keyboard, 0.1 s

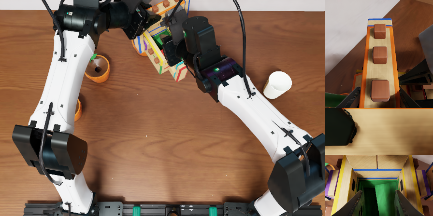R 14 636 441, -46 49 74, 85 1 53, 30. L -23 566 458, 73 51 45, 52 -1 -85, 31. Camera 901, 0 94 34, 100 0 0

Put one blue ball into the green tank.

R> d3 r3 s5 L> x31
